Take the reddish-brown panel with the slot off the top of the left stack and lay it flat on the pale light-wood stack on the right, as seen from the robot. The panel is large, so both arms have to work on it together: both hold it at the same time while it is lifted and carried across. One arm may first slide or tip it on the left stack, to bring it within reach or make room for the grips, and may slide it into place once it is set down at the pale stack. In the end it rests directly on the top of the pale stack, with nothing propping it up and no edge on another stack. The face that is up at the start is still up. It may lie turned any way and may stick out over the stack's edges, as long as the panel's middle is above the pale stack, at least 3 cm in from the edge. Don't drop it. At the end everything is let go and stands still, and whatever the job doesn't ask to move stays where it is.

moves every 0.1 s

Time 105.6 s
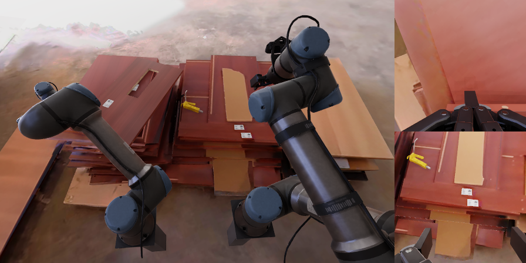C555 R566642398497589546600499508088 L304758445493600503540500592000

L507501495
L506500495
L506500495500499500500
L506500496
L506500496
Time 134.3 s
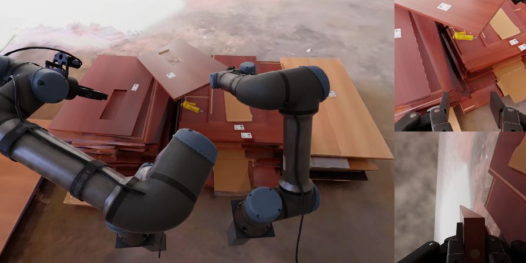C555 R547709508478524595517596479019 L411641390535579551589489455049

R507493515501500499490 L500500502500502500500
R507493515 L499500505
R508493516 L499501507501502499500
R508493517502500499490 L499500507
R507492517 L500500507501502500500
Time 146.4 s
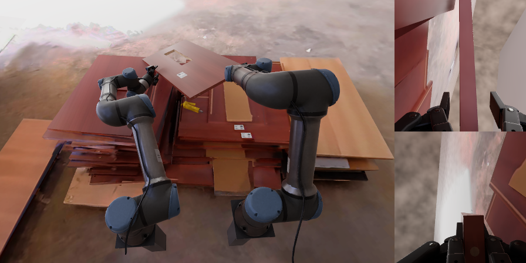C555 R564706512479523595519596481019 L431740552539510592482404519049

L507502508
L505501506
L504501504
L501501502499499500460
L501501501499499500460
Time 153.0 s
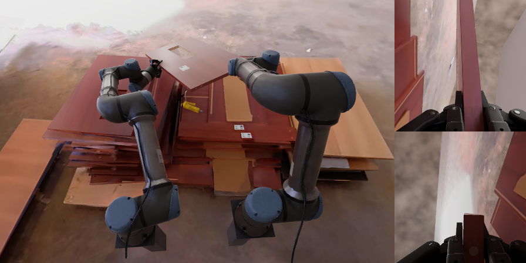C555 R570691503483523596518596480020 L441725551542511590481404520020

R509494488500502500490 L513495496
R508495487 L512495495500502500490
R510496488500502500490 L514497496500502500490
R510498487500502500490 L515497496500503500490
R510498487500503500490 L515499496
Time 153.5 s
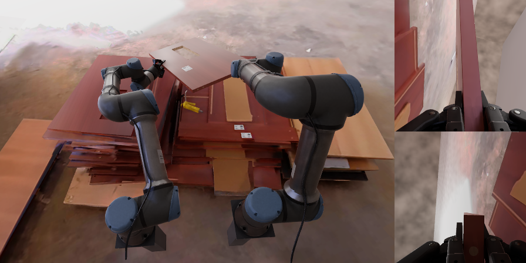C555 R574689497486524596518596478020 L446724549545511589482404521020

R510498487 L515499496500503500490
R510497488501503500490 L515499496
R510498487 L515498497501503500490
R509498487500502500490 L515500496
R509498487500502500490 L515498496500502500490
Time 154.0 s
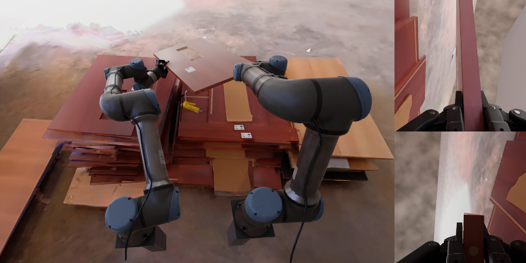C555 R578689492490524597517596478020 L452724548548511587483404521020

R509498487 L515499496500502500490
R510498487500503500490 L516499497500503500490
R511498488 L516500496
R510498488500503500490 L516500496500503500490
R511499488 L516500496
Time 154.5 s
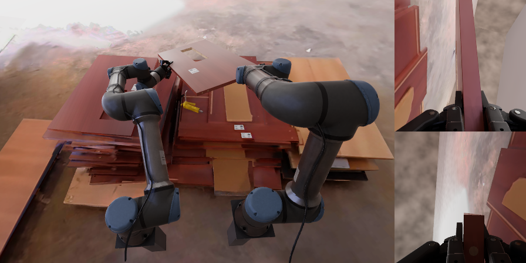C555 R583689485493525597516596477020 L459724546551511585483404522021

R510497488501503500490 L516498497500503500490
R511498488 L517501496
R510497488501503500490 L516500497499502500490
R510498488 L517501496499502500490
R510498488500502500490 L516500497500503500490
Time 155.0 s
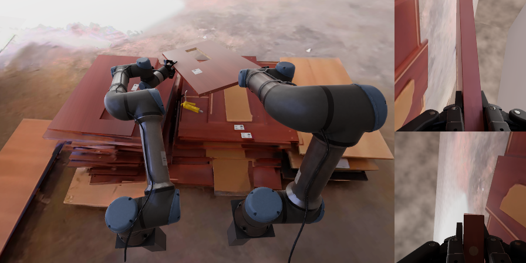C555 R588688479497524597515596476020 L466723545554512583484404523020

R511499488500502500490 L517502496
R510498488500502500490 L517501496500503500490
R510499487500503500490 L518502496
R510497488 L517500496499503500490
R511498488500503500490 L517502496
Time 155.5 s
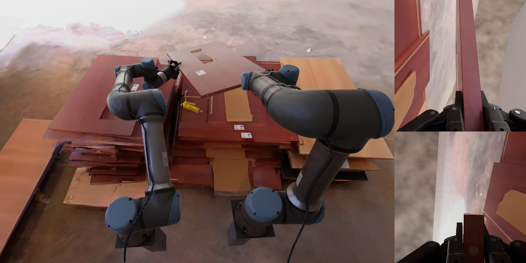C555 R592688473501525597515596475020 L474723543557512581485404524021

R511498488 L517500496500503500490
R510499487500502500490 L517503496
R510499487500502500490 L517501496500503500490
R510498487 L517502495
R511498488500503500490 L517500495499503500490
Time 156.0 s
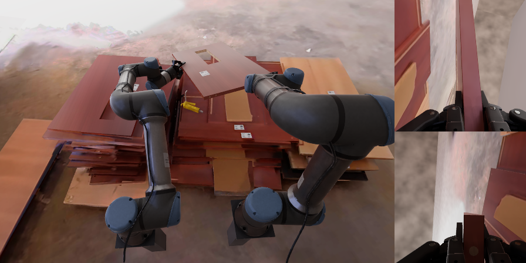C555 R597687467504525597514596474020 L481723541560512579486404525021

R511499488 L518503494
R510498488500503500490 L516500496500502500490
R510499487 L517503495500502500490
R510498487500502500490 L517499496500502500490
R510499487500502500490 L516500495500502500490
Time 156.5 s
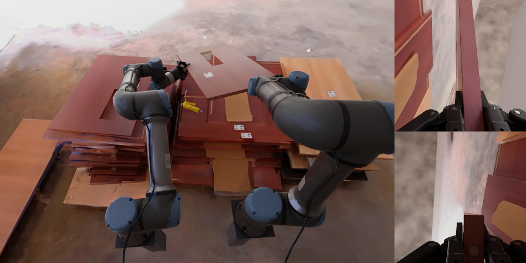C555 R601687462507526596513596474020 L488724540562512577487404526021

R510499487 L516500494500502500490
R510499487500502500490 L516499494500502500490
R510499487501502500490 L516499494500503500490
R509498487501503500490 L516499494
R510499487 L517500494500502500490
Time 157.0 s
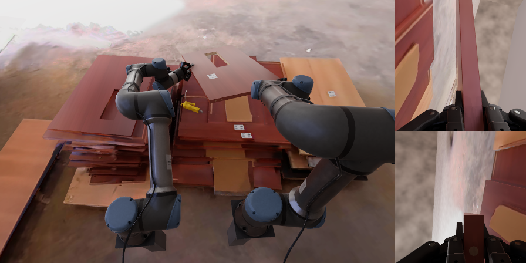C555 R605687456510525596512596473020 L494724537565512575488404526020

R511498488500503500490 L517500494499502500490
R510499488 L516499495
R509498487500502500490 L515499494500502500490
R510500486500502500490 L516501492500502500490
R509499486 L515500493500503500490
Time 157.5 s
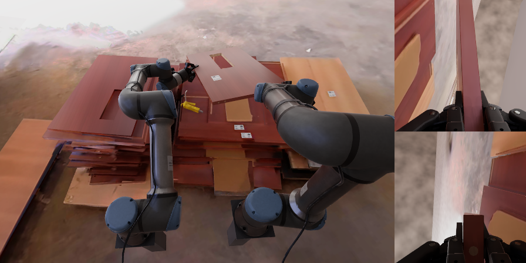C555 R610687449514526596511596473020 L502724534567512573488404527020

R509499486500502500490 L516499493
R509499486500502500490 L516499493500502500490
R509500486500503500490 L515502493500502500490
R509499487 L516500493
R509499487500502500490 L516499493500502500490
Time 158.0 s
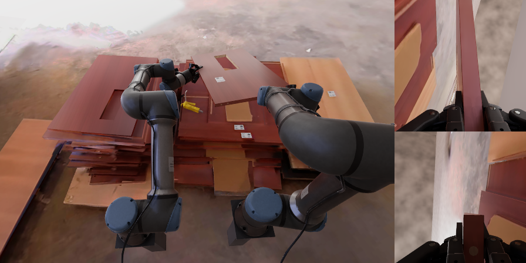C555 R614686444517526595510596472020 L508724531570512571489404527020

R509499487500502500490 L515500492500502500490
R508499486 L515499492
R509499485500502500490 L515499492500502500490
R509499486 L516499492500502500490
R508500486500502500490 L514499492
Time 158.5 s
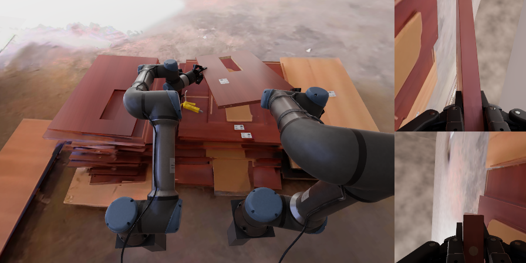C555 R618686437519526595510595472020 L516724528572513568490404528020

R508500486500502500490 L515500492500502500490
R508499486500502500490 L515499492500502500490
R509499486500502500490 L515499492500503500490
R508500486500502500490 L515501491
R508500486500502500490 L514500491500502500490
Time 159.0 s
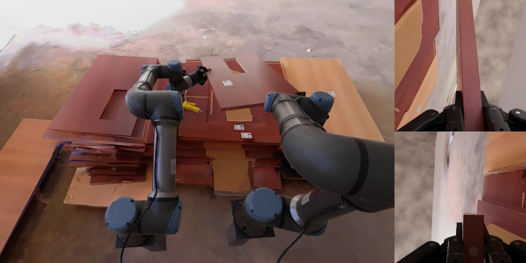C555 R622686430522526594509595472020 L522724524574513566491405528020

R508500485500502500490 L514500491
R508499485500502500490 L515499491500502500490
R508500485 L515499491
R508499486500502499490 L514499492500502500490
R508500486 L514500491500502500490
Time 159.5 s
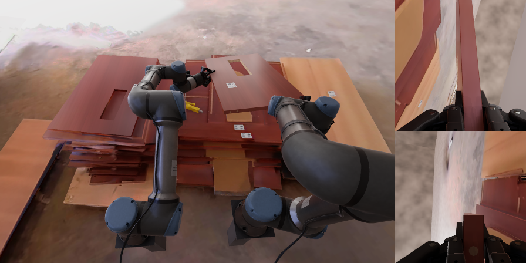C555 R625686424525526593508595471020 L528724521575513564492405529020

R507499486500502500490 L514500491
R508500485500502500490 L515500490500502500490
R507499485500502500490 L514499491500502500490
R507500485500502500490 L514499491
R508500486 L514500490499502500490
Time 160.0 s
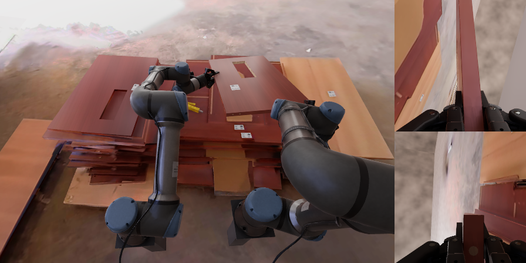C555 R629685417528526592508595471020 L535724516578513562493405529020

R508500486499502500490 L514500490
R508500485 L514500490500502500490
R507500485500502500490 L514500490500502500490
R507501485 L514500491
R507500486500502500490 L513500491500502500490
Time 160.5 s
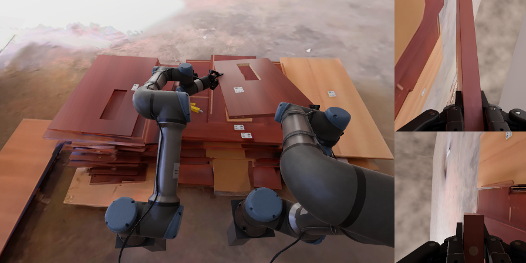C555 R632686410530527591507595470020 L541724512579513560493405530020

R507499486 L513500490
R507500485500502500490 L513500490500502500490
R507501485 L514500490
R507500485500502500490 L514500490500502500490
R507500485500502500490 L514500490
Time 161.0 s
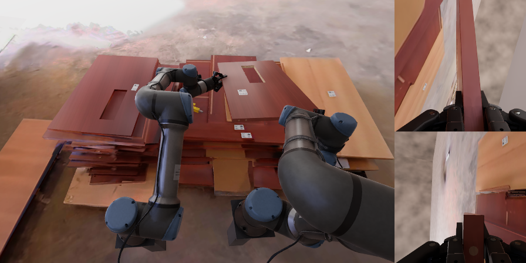C555 R635686403533527591506595470020 L547724508581513557494405530020

R507500485 L513500490500502500490
R507501485500502500490 L513501490500502500490
R507500486 L513501490
R506501485500502500490 L513501490500502500490
R507501485500502500490 L514500489
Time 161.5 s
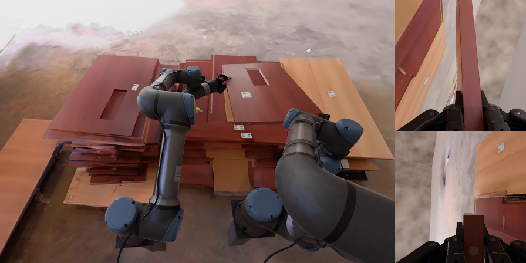C555 R638686396535527590505595470020 L553725503583513555495405530020

R506501485 L513500490500502500490
R507500485500502500490 L513501489
R506501485 L513501489500502500490
R506501485500502500490 L513501489500502500490
R507501485 L514501490
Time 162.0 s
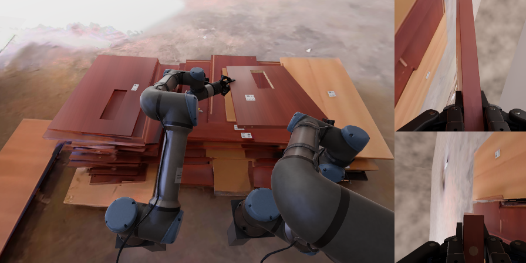C555 R641686389538527589504595469020 L559725499584513553496405531020

R506501485500502500490 L513501490500502500490
R506501485 L513501489
R505502486500502500490 L512501489500502500490
R507501485 L513502489
R506501485500502500490 L513501489500502500490
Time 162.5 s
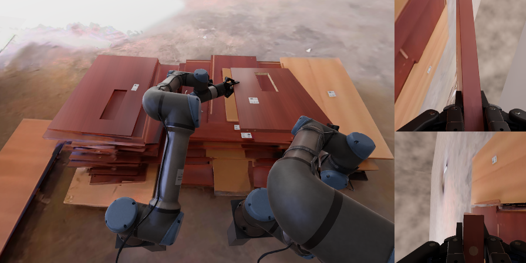C555 R644687382540527587503595469020 L565725494585513550497405531020

R507501485500502500490 L514502488
R506502486 L513501489500502500490
R507502485500502500490 L513501489
R506502485 L513501489500502500490
R506502486500502500490 L513502489500502500490
